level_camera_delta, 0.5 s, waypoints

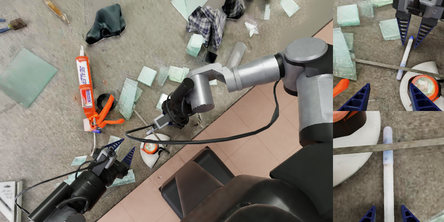R -6 801 74, -41 87 -29, -58 0 81, 29. L -136 667 -22, 48 58 66, 81 0 -58, 47. Camera 822, 0 99 14, 100 0 0

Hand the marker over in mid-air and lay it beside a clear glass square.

R501508501500501500471 L500500500500500500499
